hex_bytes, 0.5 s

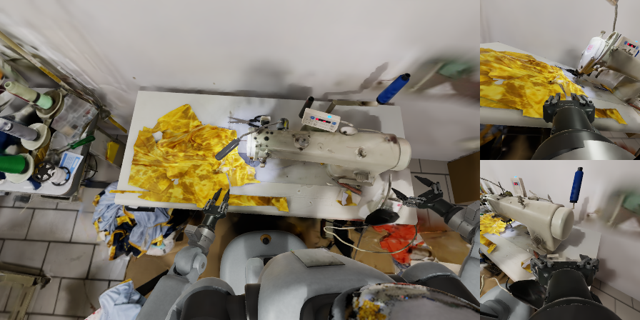R 597 881 200, -35 59 72, 90 1 43, 102. L -62 973 184, 33 36 87, 91 -37 -19, 35. Camera 1009, 0 95 31, 100 0 0

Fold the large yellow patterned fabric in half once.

800800800800800800000AF07F357F800800800A71
